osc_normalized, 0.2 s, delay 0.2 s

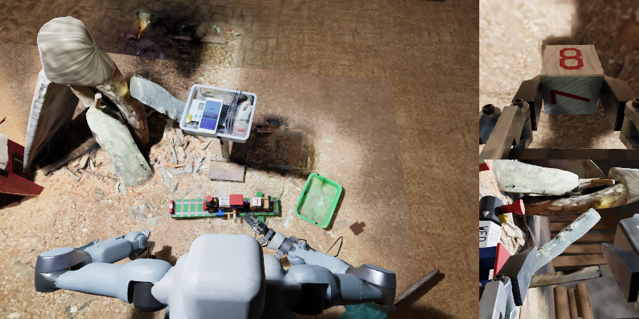R 294 -47 289, 58 81 3, 7 -9 99, 62. L 74 427 50, -27 0 -96, -10 -99 3, 45. Camera 25 -30 1568, 40 1 -92, 3 -100 0

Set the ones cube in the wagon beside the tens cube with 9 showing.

[0.042, -0.022, -0.005, -0.023, -0.102, 0.196, -0.24, 0.038, -0.068, 0.039, -0.055, -0.039, -0.061, 1.00]
